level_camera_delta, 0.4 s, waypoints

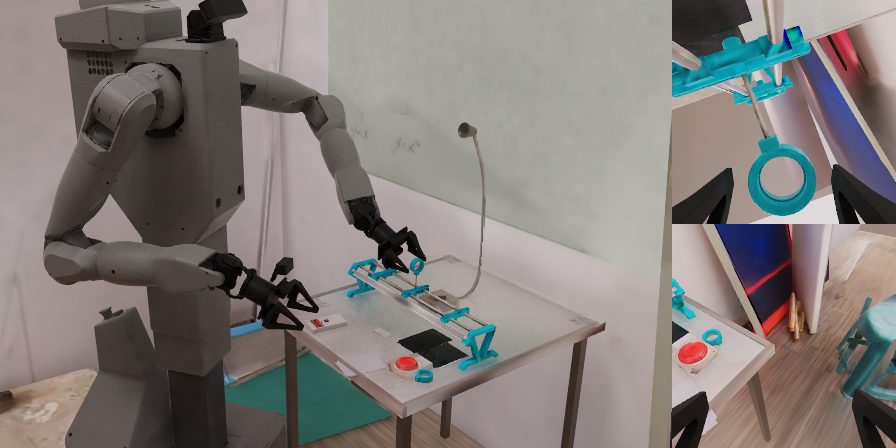R -66 750 1456, 88 37 -31, -34 1 -94, 89. L 210 777 1817, 63 40 -66, 78 -34 53, 61. Camera 950, 0 34 94, 100 0 0

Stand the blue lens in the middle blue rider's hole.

R499501498 L477497513501496504502
